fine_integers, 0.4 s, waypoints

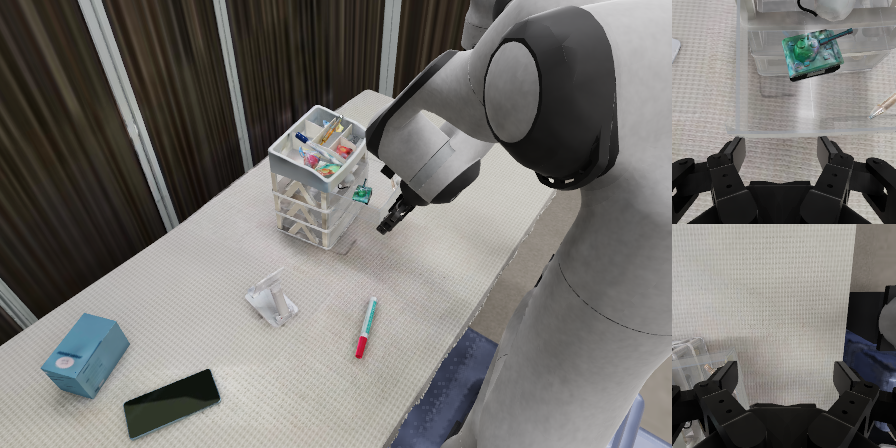R 324 -251 303, -3 1 -100, -100 0 3, 85. L 375 -53 141, 42 4 -90, 10 -99 0, 63. Camera 45 570 817, 43 -56 -71, -79 -61 0
32355,-25129,30326,22070,-22158,-456,8489,37487,-5287,14111,-30392,-1554,-6801,6314

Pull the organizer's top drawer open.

32352,-25131,30323,22068,-22158,-457,8489,37537,-5370,14008,-30379,-1667,-6785,5500
